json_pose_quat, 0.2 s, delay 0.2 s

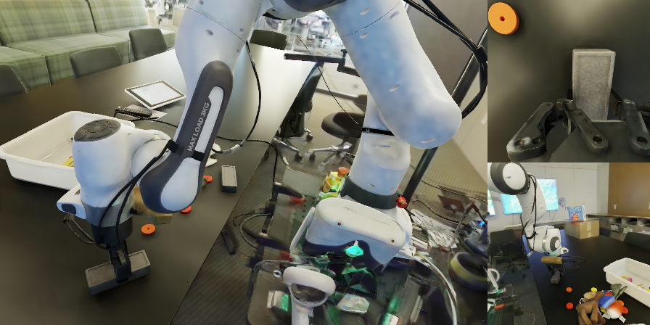R 492 300 35, -1 0 -100, -76 64 1, 48. Camera 182 641 604, 17 -83 -52, -95 -28 14
{"arm": {"position": [0.492, 0.300, 0.035], "rotation": [0.005, 0.422, -0.907, -0.004], "gripper": 0.048}}

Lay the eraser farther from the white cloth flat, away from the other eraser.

{"arm": {"position": [0.494, 0.301, 0.026], "rotation": [0.001, 0.421, -0.907, -0.003], "gripper": 0.008}}
